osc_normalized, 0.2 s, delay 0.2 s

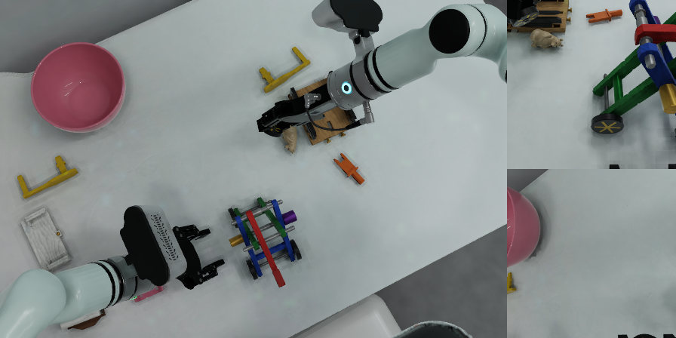R 404 -125 78, 22 59 -78, -17 -76 -63, 32. L 288 52 31, -1 -61 -79, -100 3 -2, 44. Camera 171 35 949, 21 -11 -97, -47 -88 0

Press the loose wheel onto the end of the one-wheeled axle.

[-0.067, -0.003, -0.024, 0.070, 0.164, -0.139, 1.00, 0.000, 0.000, 0.000, 0.000, 0.000, 0.000, -0.45]
